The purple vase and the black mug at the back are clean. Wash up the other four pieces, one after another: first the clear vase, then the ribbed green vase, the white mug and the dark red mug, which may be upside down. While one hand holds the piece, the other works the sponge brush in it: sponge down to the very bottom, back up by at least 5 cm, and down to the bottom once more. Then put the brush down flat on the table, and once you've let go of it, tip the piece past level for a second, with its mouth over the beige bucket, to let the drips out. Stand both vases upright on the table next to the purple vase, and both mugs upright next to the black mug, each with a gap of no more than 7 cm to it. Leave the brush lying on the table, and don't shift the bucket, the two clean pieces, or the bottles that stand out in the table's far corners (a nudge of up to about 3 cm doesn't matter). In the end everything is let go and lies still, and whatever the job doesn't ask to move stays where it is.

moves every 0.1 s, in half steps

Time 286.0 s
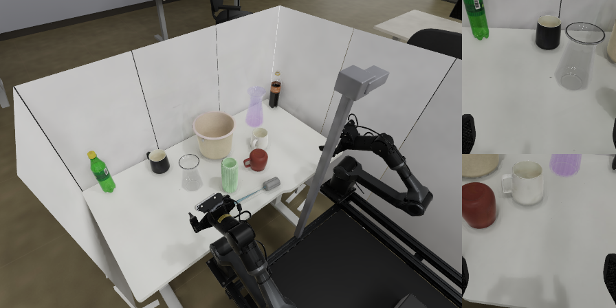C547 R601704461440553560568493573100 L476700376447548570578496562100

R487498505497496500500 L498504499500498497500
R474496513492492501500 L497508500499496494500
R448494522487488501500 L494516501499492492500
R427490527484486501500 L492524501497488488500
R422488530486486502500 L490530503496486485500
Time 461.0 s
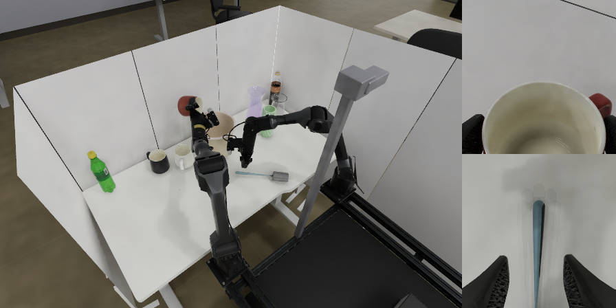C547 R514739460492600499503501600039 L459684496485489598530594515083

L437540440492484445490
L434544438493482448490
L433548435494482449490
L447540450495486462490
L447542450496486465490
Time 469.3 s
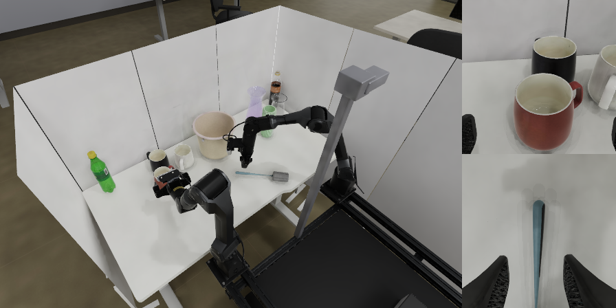C547 R514739460492600499503501600039 L432729428450539578584500554098

L506526492490500493500
L505524493492500494500
L505518493493500495500
L503512495
L502512497
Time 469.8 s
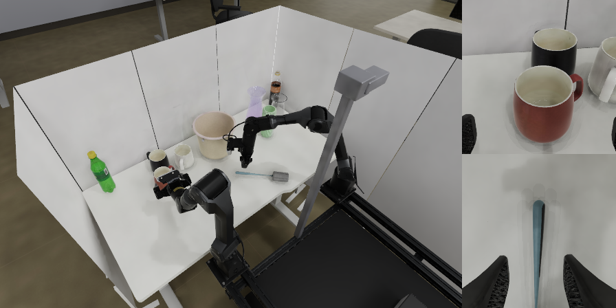C547 R514739460492600499503501600039 L432731427451542577584500554098

L502510497
L502510497
L502510497
L502510497
L502510497
L502510497
L502508497
L502508497
L501508498
L501506498
L501506498
L501506498
L501506498
L501504498
L501504498
L501504498
L501504498
L501504498
L501504498
L501504498
L501504498
L501504498
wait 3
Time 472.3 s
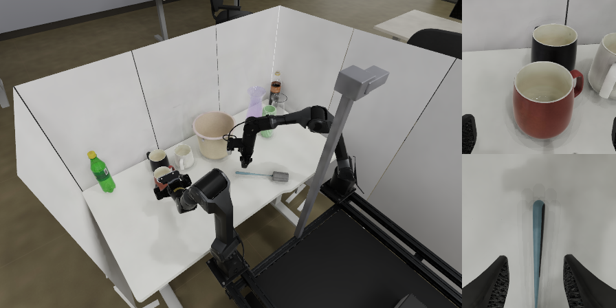C547 R514739460492600499503501600039 L432732427451543576584499554098

hold
hold
hold
hold
hold
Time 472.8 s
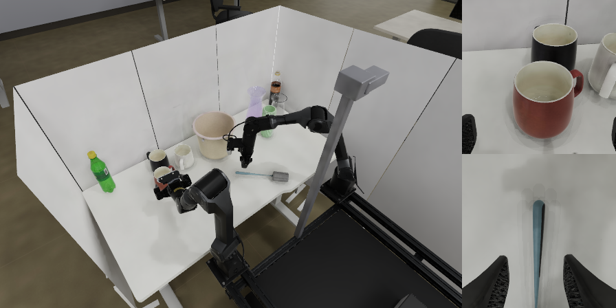C547 R514739460492600499503501600039 L432732427451543576584499554098

hold
hold
hold
hold
hold
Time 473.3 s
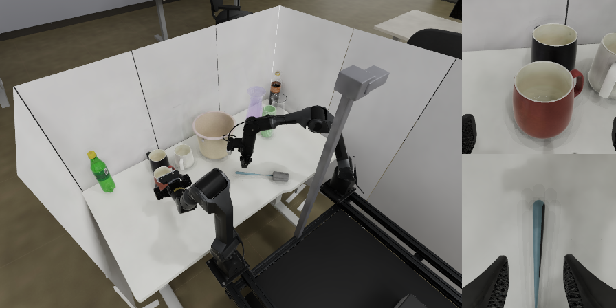C547 R514739460492600499503501600039 L432732427451543576584499554098

done
